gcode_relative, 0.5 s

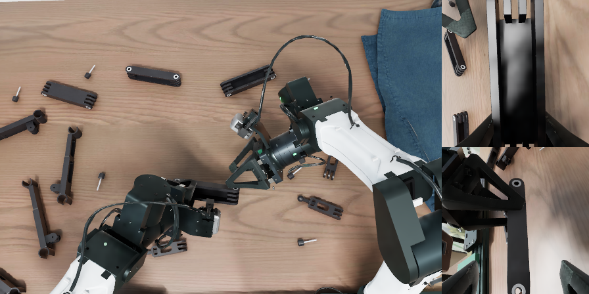R 253 7 127, -29 86 -43, 69 -12 -71, 58. L 231 93 99, 57 -44 -69, -72 13 -68, 33. Camera 30 19 907, 34 1 -94, -2 -100 -2

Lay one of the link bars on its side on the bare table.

T1 G91 G1 X0.0 Y0.0 Z0.0 A0.0 B0.0 C0.0 S57.2
T2 G91 G1 X0.0 Y-0.2 Z0.6 A-0.1 B-0.3 C0.0 S22.0
